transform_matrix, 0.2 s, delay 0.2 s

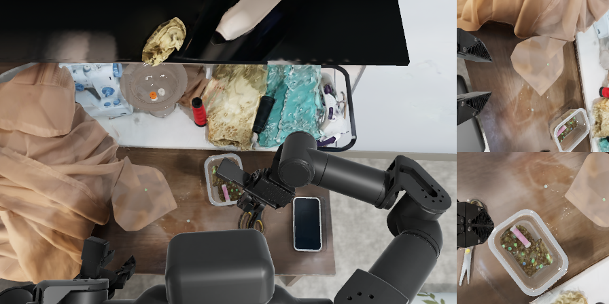R 345 -53 87, 13 27 -95, 90 -45 -1, 0. L 170 254 154, 56 -14 -82, -25 -97 0, 48. Camera -8 -29 1223, 40 2 -91, 1 -100 -1
right matrix: 0.427 0.895 0.128 0.345 0.853 -0.445 0.271 -0.053 0.299 -0.006 -0.954 0.087; gripper: 0.000
left matrix: 0.791 -0.253 0.558 0.170 -0.209 -0.968 -0.142 0.254 0.576 -0.004 -0.818 0.154; gripper: 0.048

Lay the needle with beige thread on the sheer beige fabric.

right matrix: 0.418 0.897 0.143 0.352 0.846 -0.441 0.300 -0.003 0.332 -0.005 -0.943 0.087
left matrix: 0.790 -0.253 0.558 0.170 -0.209 -0.967 -0.143 0.254 0.576 -0.004 -0.818 0.154
